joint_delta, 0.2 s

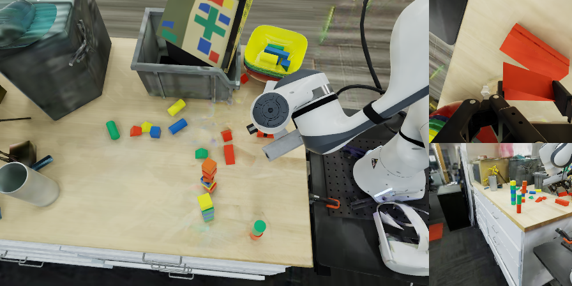R joints 2 -7 -4 -151 -38 128 85, 370 -109 74, -16 -47 -87, 84 40 -37, 57. Camera 508 364 824, 4 -45 -89, -100 -8 0

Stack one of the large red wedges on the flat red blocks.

R491453511441413558673460
